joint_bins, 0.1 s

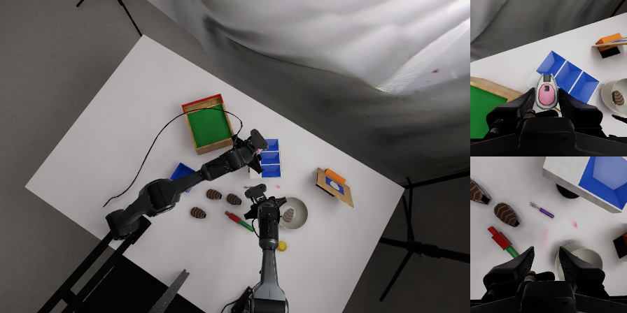R joints 27 107 -76 -2 53 -27, 352 -118 105, 14 7 -99, 82 -56 8, 46. L joints -25 134 -128 7 62 -12, 498 24 177, 47 -15 -87, -35 -93 -3, 41. Camera 276 -30 1187, 16 10 -98, 54 -84 0

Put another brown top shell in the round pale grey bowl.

138 137 120 128 132 108 119 130 138 112 111 131 156 1
